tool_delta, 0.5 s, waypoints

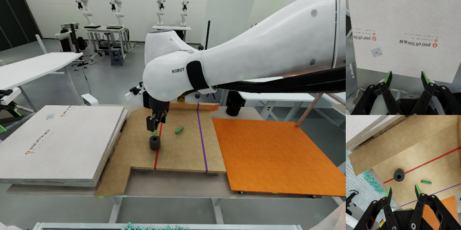R -41 407 433, -4 100 4, 39 -2 92, 74. L -664 429 460, 16 98 8, 15 5 -99, 82. Camera 576, 2 62 79, 100 -3 0

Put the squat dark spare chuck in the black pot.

R518486510503494495499 L410492528492494520500
